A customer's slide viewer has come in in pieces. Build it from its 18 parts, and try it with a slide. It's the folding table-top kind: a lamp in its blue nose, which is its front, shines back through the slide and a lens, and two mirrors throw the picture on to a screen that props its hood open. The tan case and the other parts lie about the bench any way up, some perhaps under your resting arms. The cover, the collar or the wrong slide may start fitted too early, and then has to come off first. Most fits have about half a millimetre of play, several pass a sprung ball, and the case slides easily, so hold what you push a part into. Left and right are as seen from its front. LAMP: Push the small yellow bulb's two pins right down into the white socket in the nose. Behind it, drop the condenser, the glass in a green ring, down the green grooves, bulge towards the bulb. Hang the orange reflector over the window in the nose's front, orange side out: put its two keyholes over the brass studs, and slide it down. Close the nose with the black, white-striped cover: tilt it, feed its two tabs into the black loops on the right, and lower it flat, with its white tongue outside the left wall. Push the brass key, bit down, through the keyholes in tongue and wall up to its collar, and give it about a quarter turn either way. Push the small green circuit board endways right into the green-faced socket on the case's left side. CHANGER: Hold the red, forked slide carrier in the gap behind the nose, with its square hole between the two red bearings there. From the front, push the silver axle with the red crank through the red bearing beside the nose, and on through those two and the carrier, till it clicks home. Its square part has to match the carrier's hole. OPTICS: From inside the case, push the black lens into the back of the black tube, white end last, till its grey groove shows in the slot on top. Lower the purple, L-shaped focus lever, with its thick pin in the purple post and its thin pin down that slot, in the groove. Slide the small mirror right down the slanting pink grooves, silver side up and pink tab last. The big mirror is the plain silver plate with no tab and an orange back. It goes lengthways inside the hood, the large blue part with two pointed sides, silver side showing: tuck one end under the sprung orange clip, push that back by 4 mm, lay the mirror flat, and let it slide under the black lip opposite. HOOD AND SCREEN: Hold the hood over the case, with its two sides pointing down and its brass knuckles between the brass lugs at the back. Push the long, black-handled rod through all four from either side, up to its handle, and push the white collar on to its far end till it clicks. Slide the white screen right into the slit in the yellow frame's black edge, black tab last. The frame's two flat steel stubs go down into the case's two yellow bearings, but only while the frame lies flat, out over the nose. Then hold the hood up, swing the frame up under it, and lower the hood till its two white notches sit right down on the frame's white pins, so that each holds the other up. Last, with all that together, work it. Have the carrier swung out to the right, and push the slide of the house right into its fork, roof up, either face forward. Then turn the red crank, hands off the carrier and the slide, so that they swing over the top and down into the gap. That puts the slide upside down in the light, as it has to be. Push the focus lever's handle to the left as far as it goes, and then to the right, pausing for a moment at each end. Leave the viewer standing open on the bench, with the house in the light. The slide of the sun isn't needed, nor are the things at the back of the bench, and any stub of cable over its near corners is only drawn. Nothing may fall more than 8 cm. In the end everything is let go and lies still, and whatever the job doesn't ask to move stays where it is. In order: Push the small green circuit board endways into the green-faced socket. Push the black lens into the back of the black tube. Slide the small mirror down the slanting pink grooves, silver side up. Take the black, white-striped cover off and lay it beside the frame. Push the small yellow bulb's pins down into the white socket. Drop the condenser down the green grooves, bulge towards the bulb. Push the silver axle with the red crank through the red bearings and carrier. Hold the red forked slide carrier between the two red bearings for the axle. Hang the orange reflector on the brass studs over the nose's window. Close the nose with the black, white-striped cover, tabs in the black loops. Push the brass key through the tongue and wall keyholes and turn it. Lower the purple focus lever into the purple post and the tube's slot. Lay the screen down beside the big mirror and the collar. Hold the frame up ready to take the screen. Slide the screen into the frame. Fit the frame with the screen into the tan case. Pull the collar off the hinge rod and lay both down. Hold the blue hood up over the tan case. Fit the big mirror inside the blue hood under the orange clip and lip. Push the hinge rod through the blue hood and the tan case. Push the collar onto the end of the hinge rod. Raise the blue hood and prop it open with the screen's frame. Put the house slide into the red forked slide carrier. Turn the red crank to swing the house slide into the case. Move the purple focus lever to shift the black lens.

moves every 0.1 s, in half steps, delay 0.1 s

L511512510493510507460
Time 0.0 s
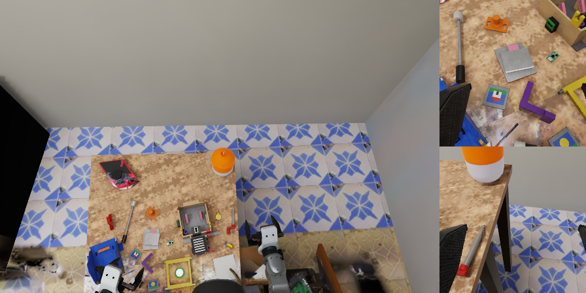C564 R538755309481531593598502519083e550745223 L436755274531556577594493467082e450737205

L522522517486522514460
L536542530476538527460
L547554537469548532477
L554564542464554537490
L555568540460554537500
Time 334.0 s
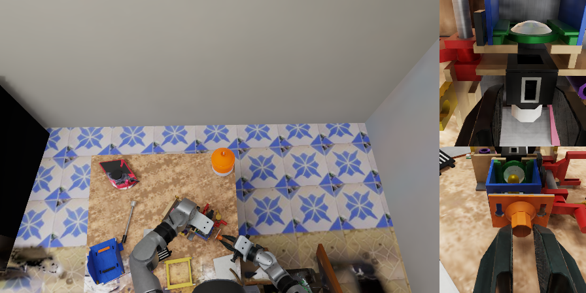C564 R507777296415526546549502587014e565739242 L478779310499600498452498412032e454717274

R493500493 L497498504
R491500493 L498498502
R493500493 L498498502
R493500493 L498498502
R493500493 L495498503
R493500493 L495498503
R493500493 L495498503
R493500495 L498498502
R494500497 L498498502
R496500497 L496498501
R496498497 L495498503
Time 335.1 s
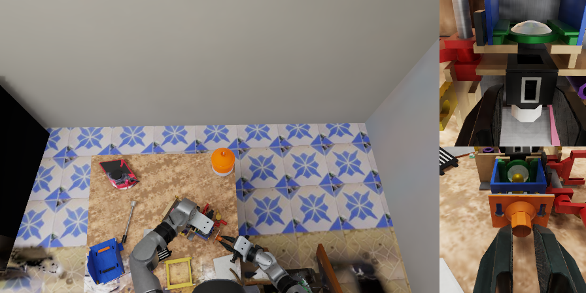C564 R506777295415526545548503588014e565739242 L478779310499600498453498412032e454717274

L497498504
L498498502
L498498502
hold
L497498504
L497498504
L498498502
L498498502
hold
R495500503502502498490 L497498504
R491500509506504499490 L497498504
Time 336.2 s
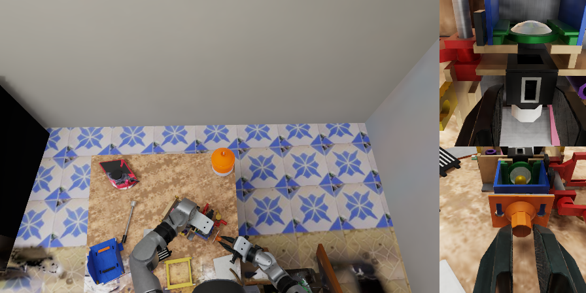C564 R505777295415526545547503588014e565739242 L478779310499600498453498412032e454717274

R491500507506502499490 L498498502
R489500506 L498498502
R491500509
R491500507 L497498504
R497504504 L497498504
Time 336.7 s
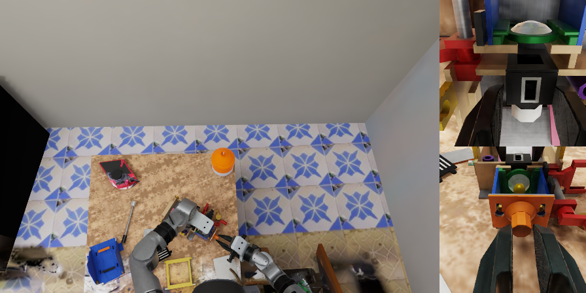C564 R503776296415524547549501587014e563740243 L478779310499600498453498412032e454717274

R500504502 L496498501
L498498502
hold
L498498502
L497498504
L497498504
L497498504
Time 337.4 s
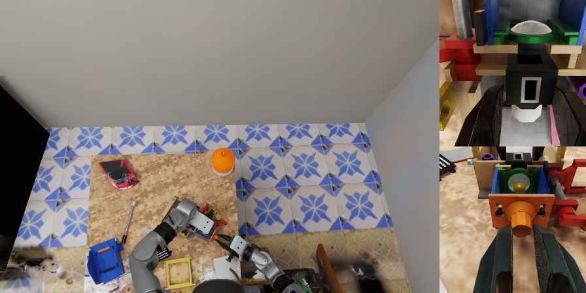C564 R503776297415525547549501587014e563740243 L478779310499600498453498412032e454717274

L498498502
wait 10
R495500503
R491500505
R489500506
R489502506
R491502505
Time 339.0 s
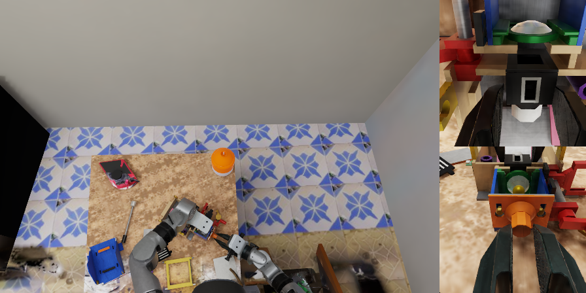C564 R501776297415525547549500587014e562740244 L478779310499600498454498411032e454717274

R495500503
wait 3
R498500502
R493500503502498502490
R495500503
hold
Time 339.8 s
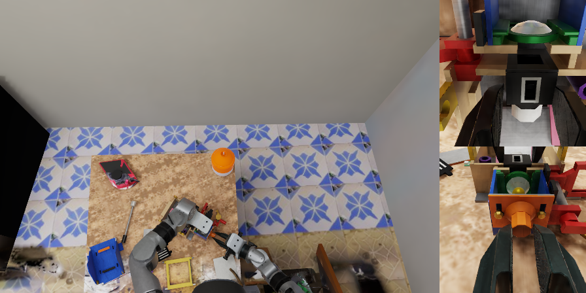C564 R500777298415525547548500587014e561741245 L478779310499600498454498411032e454717274

hold
hold
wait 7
R498504500
R498510500
R500516500
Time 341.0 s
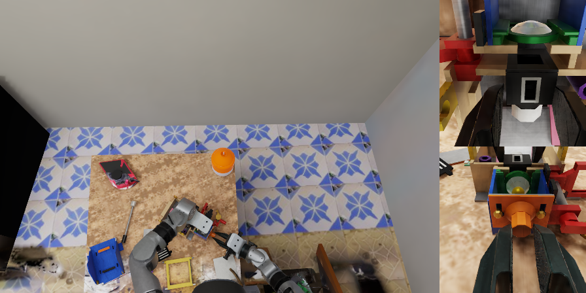C564 R500777298415524547548500588014e560741245 L478779310499600498454498411032e454717274

R500520500
R500518498
R502518498495500495490
R502516498495500495490 L504502499
R502516498495500495490 L504502499
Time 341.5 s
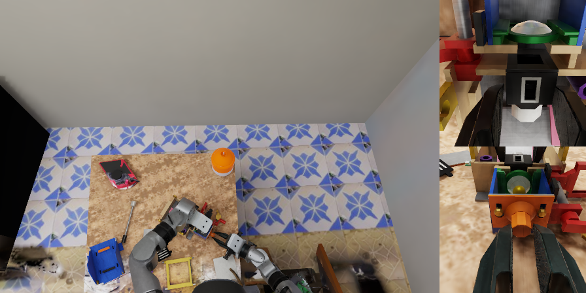C564 R500778299414522546547499588014e558741246 L477779311499600498454498411032e454717274

R500508498
R498506498
R498504498
R500504498
R498504498
R498504498
R498504498
R500504498 L500500500
R498504498 L500498502
R498504498 L500498502500500500514
R498504498 L500498502500500500509
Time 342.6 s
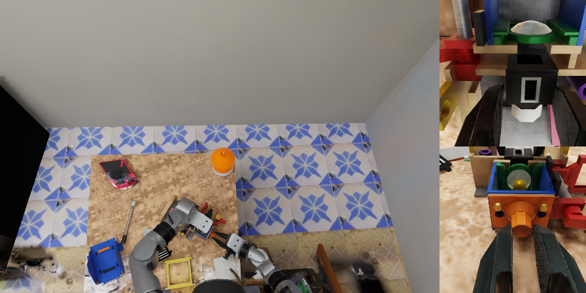C564 R500779299414524546547500588014e558742246 L478779311499600498454498411032e454717274

R500504498 L500498502500500500507
R500504498 L494502501
R500504498 L492502501
R500504498 L492502501
R500504498 L492492501
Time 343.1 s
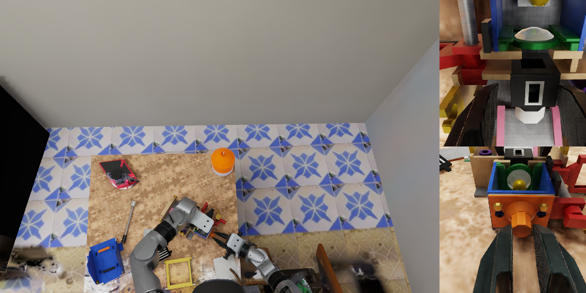C564 R500779299414524546547500588014e558741246 L479779311500600498453498412041e454717274

R500504498 L492480499
R500504498 L492460501504498503500
R500504498 L489448504508498501500
R500504498 L477436503514498490500
R500504498 L470430500519498479500
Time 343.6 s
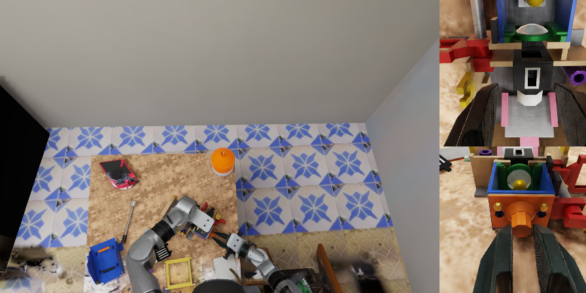C564 R500779299414524546547500588014e558741246 L479771311501600500452501413040e451714273

R500504498 L453456487508492459527
R500504498 L451488475494488443527e428496441
R500504498 L444506472486480431516
R500504498 L441508475486474429500
R500504498 L439506473490466430500
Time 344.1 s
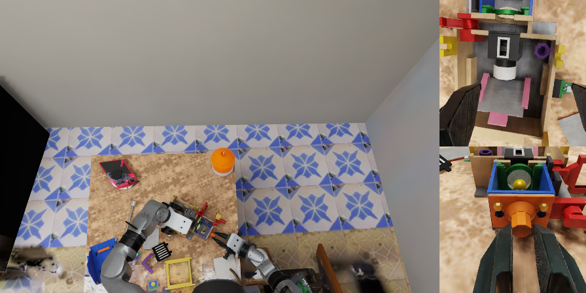C564 R500779299414524546547500588014e558741246 L469767306535594499462514408067e437712263

R502504498 L436504470491460434500
L428498465497450441500
L429496461498446445500
R502504498 L428494451501440452500
R502504498 L427492447502434458500
